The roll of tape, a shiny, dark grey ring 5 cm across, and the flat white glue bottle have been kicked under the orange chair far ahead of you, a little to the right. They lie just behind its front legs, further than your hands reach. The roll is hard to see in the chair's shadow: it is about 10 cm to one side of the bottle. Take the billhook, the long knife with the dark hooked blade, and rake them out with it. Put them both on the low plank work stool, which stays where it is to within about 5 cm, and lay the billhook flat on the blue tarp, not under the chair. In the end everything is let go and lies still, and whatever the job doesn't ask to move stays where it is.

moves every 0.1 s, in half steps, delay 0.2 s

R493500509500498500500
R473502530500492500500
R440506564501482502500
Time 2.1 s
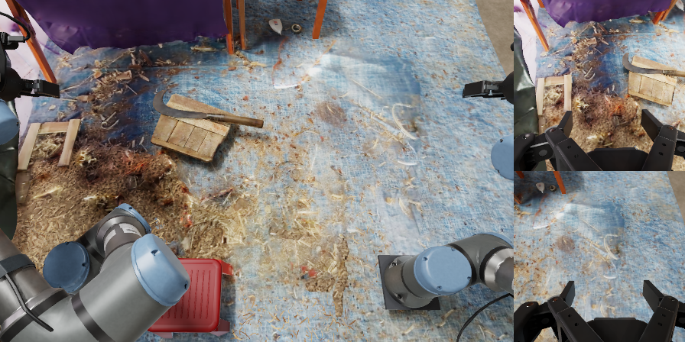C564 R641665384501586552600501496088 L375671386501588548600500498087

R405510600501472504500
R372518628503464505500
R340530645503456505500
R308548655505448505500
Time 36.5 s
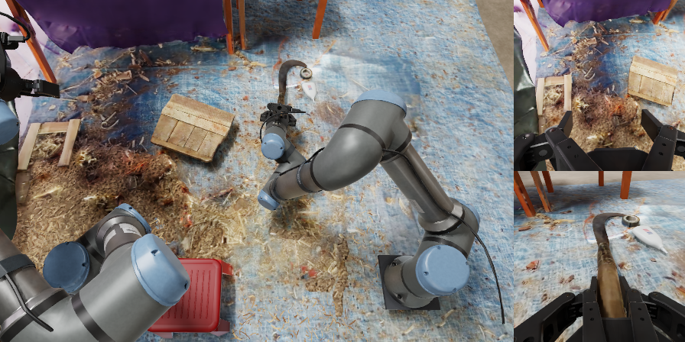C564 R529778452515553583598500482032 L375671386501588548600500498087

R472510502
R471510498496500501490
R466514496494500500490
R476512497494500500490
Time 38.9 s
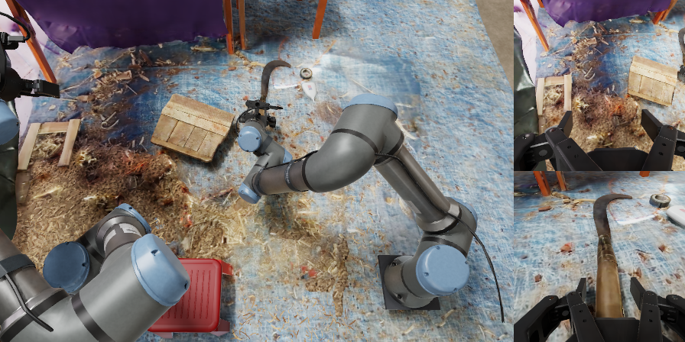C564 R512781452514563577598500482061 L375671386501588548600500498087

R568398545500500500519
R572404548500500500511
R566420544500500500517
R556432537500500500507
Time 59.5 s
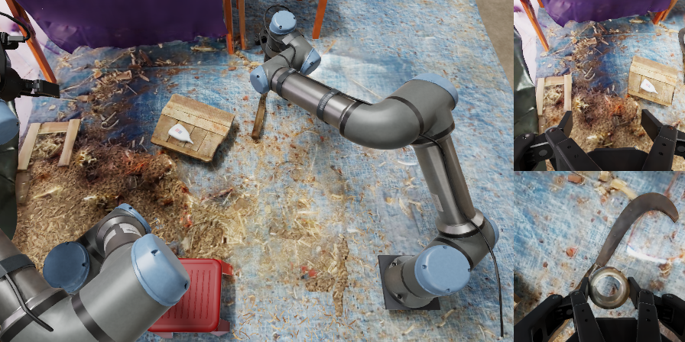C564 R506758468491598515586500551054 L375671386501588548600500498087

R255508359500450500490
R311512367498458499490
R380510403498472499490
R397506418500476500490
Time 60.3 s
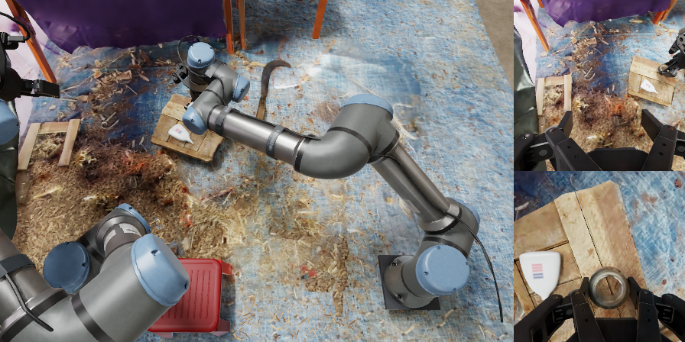C564 R456758437486598511562500579054 L375671386501588548600500498087

R501506498
R501504498
R500504500
hold
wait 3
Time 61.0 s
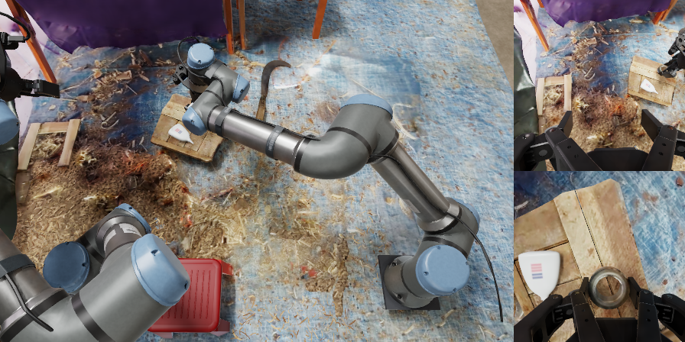C564 R456759437486598511562500579054 L375671386501588548600500498087

R500512500
R500524500
R500524500
R501526498
R500528500
R501526498
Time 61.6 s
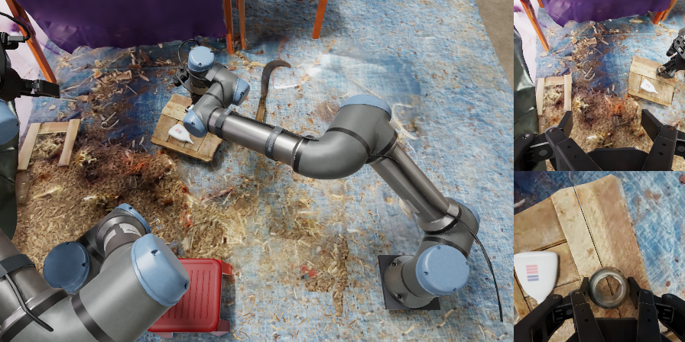C564 R456762437486598511562500579054 L375671386501588548600500498087

R500520500
R502516499
R500514500
R501512498
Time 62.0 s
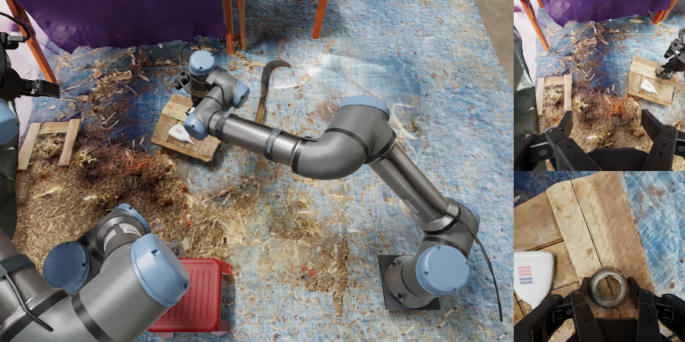C564 R456766437486598511562500579054 L375671386501588548600500498087

R500510500498500499523
R500506500500500500523
R500506500500500500523
R501502502500500500515
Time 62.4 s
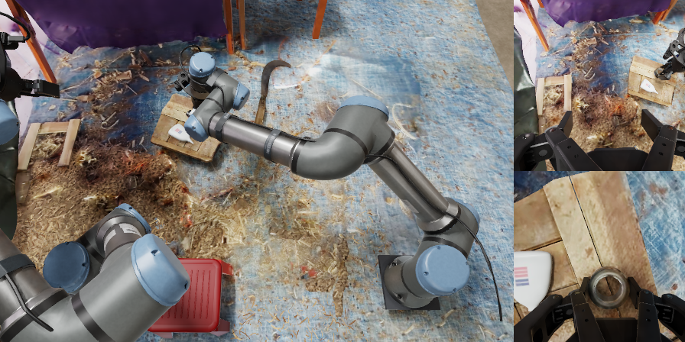C564 R456768437486599510562500579061 L375671386501588548600500498087

R500468500
R500440500
R515408490
R524390482
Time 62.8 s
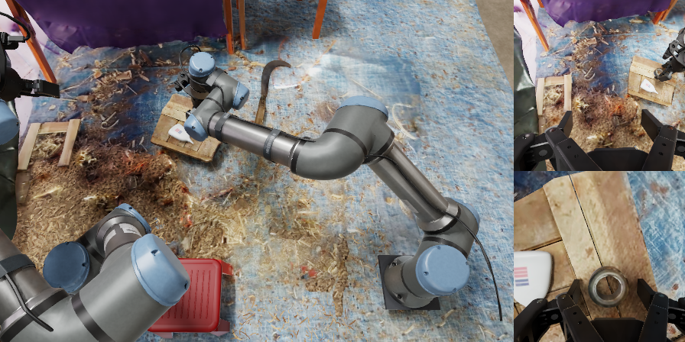C564 R457765437487599510562500579076 L375671386501588548600500498087

R545390465502500501506
R554400457502500501506
R562406451500500500509
R559404453
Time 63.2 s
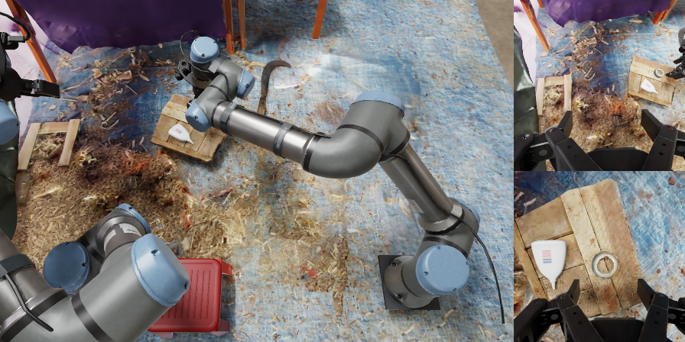C564 R462749433487599510562500579079 L375671386501588548600500498087

R551420459500500500505
R543434465
R524462482
R511482491
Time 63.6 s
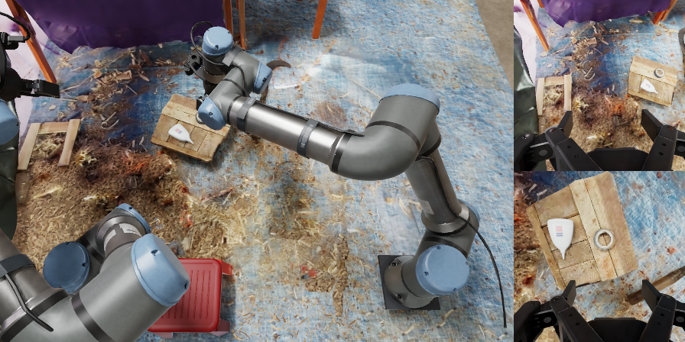C564 R473733424487599510562500579087 L375671386501588548600500498087

R500494500
R500496500
R500496500
hold
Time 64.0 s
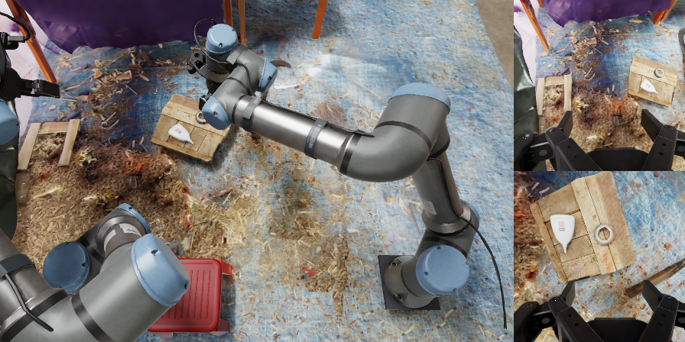C564 R474731423487599510562500579087 L375671386501588548600500498087

hold
hold
hold
hold
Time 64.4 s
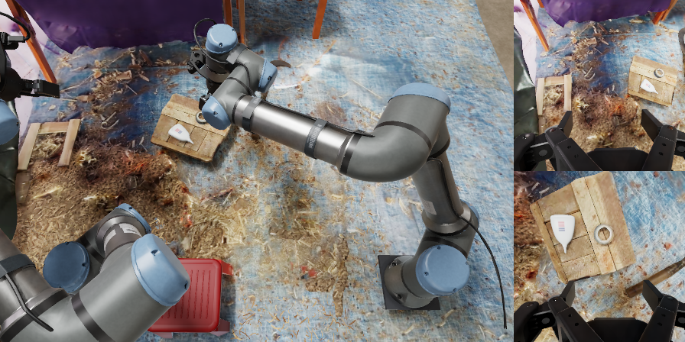C564 R474731423487599511562500579087 L375671386501588548600500498087

hold
hold
hold
hold
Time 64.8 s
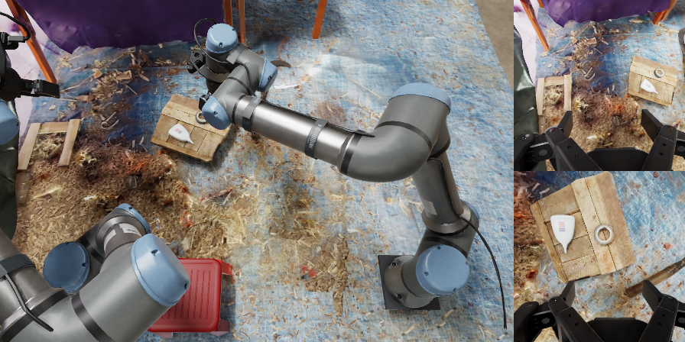C564 R474730423487599511562500579087 L375671386501588548600500498087

hold
hold
hold
hold
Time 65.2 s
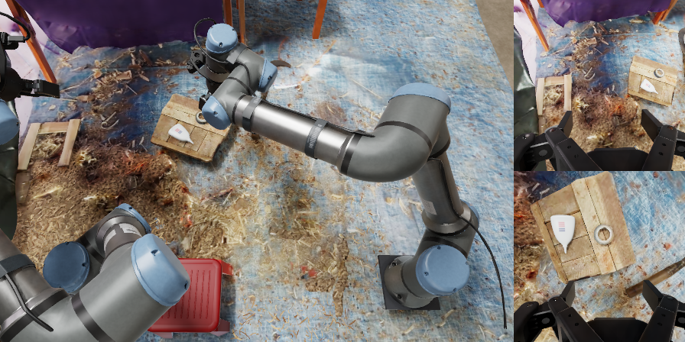C564 R474730423487599511562500579087 L375671386501588548600500498087

done
